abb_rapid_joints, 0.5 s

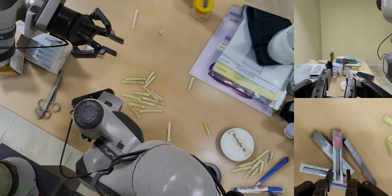R joints 24 28 30 -133 -30 154 33, 272 128 21, 0 0 -100, 71 -70 0, 30. L joints -82 -45 97 -141 -50 117 131, 454 169 320, 6 -100 0, -100 -6 0, 31. Camera 240 -39 1095, 18 10 -98, 48 -87 0
T_ROB_R: MoveAbsJ [24.3,27.7,29.8,-132.6,-30.4,153.5,32.6], vmax, fine, tool0;
T_ROB_R: g_MoveTo 29.7;
T_ROB_L: MoveAbsJ [-82.5,-45.1,97.1,-140.7,-50.1,116.8,131.2], vmax, fine, tool0;
T_ROB_L: g_MoveTo 31.1;

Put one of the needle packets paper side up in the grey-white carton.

T_ROB_R: MoveAbsJ [24.5,28.4,29.7,-132.0,-30.6,153.7,32.6], vmax, fine, tool0;
T_ROB_R: g_MoveTo 26.8;
T_ROB_L: g_MoveTo 31.8;
